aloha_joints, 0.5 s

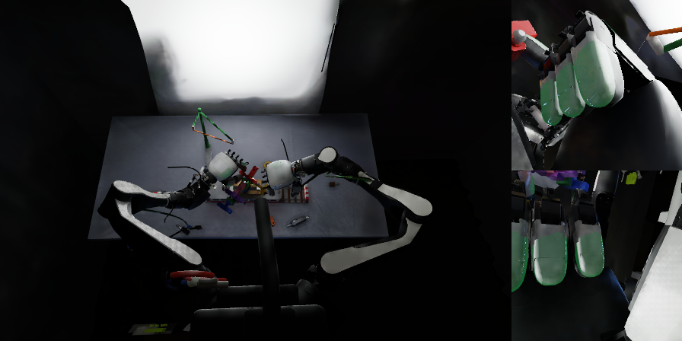R joints -15 -51 55 -114 53 31, 305 -100 169, -52 -2 -85, -6 -100 6, 56, tips 28 108 71, 34 29 79, 15 70 -3, 30 67 -19, 44 66 -31. L joints 52 -67 59 3 -69 58, 408 42 128, 20 -65 -73, 65 -46 60, 11, tips 9 -92 84, 7 -54 86, 16 -80 19, 36 -79 13, 54 -79 7. Camera -132 25 1203, 46 -3 -89, -1 -100 2
[0.900, -1.169, 1.035, 0.055, -1.202, 1.010, 0.11, 0.009, -0.092, 0.084, 0.007, -0.054, 0.086, 0.016, -0.080, 0.019, 0.036, -0.079, 0.013, 0.054, -0.079, 0.007, -0.261, -0.893, 0.954, -1.986, 0.930, 0.540, 0.58, 0.028, 0.108, 0.071, 0.034, 0.029, 0.079, 0.015, 0.070, -0.003, 0.030, 0.067, -0.019, 0.044, 0.066, -0.031]

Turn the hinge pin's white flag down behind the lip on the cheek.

[0.900, -1.167, 1.037, 0.049, -1.203, 1.008, 0.00, 0.009, -0.092, 0.084, 0.007, -0.054, 0.087, 0.016, -0.080, 0.019, 0.036, -0.079, 0.013, 0.054, -0.079, 0.007, -0.172, -0.989, 0.937, -2.184, 1.108, 0.302, 0.63, 0.028, 0.108, 0.071, 0.034, 0.030, 0.079, 0.015, 0.070, -0.003, 0.030, 0.067, -0.019, 0.044, 0.066, -0.031]
